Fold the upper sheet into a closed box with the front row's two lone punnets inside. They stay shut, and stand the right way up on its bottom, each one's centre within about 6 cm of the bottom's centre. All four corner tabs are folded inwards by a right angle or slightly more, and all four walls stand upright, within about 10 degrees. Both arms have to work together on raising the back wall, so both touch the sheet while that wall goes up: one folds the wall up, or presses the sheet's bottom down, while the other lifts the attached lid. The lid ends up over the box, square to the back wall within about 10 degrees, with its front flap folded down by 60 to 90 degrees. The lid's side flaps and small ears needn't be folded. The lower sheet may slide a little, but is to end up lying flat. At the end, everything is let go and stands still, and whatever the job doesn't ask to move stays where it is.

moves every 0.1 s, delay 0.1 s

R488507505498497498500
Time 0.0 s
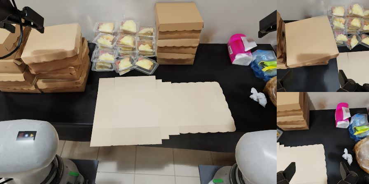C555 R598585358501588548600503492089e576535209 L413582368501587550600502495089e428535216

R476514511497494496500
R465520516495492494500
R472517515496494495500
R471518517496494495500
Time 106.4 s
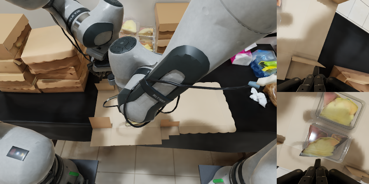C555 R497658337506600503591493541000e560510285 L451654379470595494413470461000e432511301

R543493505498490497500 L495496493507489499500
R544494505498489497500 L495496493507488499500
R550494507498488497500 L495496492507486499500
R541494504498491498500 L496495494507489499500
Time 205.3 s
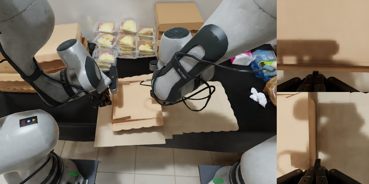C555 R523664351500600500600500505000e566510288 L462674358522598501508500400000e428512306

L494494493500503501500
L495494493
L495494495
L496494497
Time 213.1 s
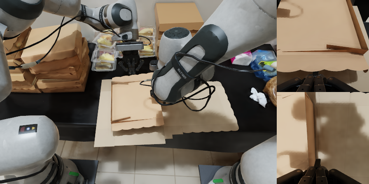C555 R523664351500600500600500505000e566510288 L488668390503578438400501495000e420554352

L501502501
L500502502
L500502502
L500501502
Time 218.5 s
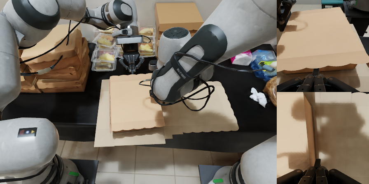C555 R523664351499600500600501506000e566510289 L489663389505563423400501495000e424565356

L498501501
hold
hold
hold
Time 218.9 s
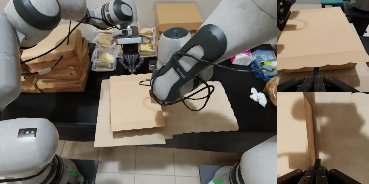C555 R523664352499600500600501506000e566510289 L488663389505563423400501495000e425566356

hold
R506500500 L500501503
R511500501 L499502507
R518495501 L498502515
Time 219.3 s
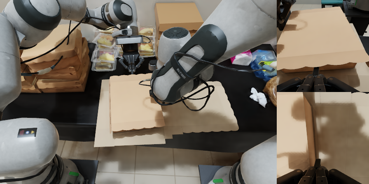C555 R523664352499600500600501505000e566510289 L488663389505563423400501495000e425566356

R525490502 L498502522
R526475501 L499500524
R526461500 L500498524
R521458498 L500498520
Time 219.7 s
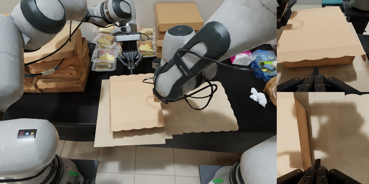C555 R527663353500600500600500504000e567510286 L487662394506563422400502494000e427570357

R522449497500498500540 L500483517500501501540
R524444495500498500540 L499468514501501501540
R526439495500498500540 L499454513501501501540
R526435495500498501540 L500446512501500501540
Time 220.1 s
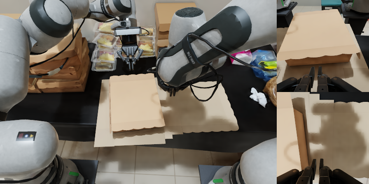C555 R532650355501600500600499504016e571508273 L487657398505562422400502495016e430572357

R519451494500497502540 L500458508501500501540
R511469494499497502540 L500474505502500502540
R505485493499497502540 L501489502501499502540
R502495492498498502540 L501497500500499502540
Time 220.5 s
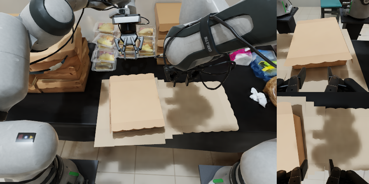C555 R537636355502600502600498504052e575508260 L487645401505563422400502496052e432570357

R501499493498498502533 L500499499500499502533
R501499493498498502525 L501499500500499501524
R502498494498498502516 L501500500500499501515
R502498496499498501507 L501500500500499501505
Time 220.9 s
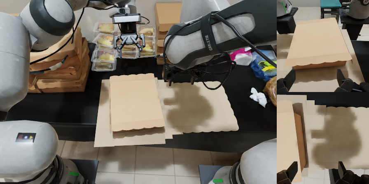C555 R537636354501600500600499505086e576508259 L487645401504562422400502496086e432570357

R503498498
R502498499
hold
hold
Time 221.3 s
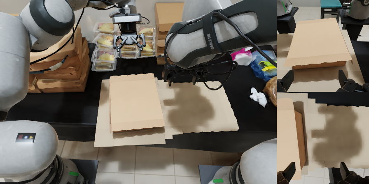C555 R538635353500600500600500506090e576508258 L487645401504562422400501496089e432570357

hold
hold
hold
hold
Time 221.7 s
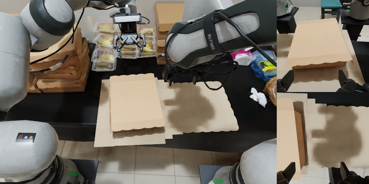C555 R538635353500600500600500506090e576508257 L487645401504562422400501495089e432570357

hold
hold
hold
hold
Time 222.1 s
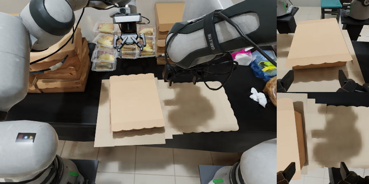C555 R538635353500600500600500506090e576508257 L487645401504562422400501495089e432570357

hold
hold
hold
hold
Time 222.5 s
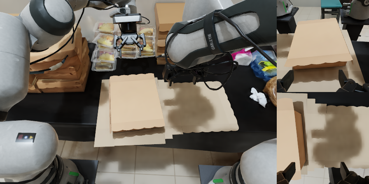C555 R538635353500600500600500506090e576508257 L487645401504562422400501495089e432570357

hold
hold
hold
hold
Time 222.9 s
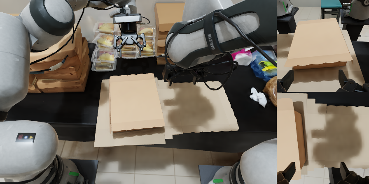C555 R538635353500600500600500506090e576508257 L487645401504562422400501495089e432570357

done
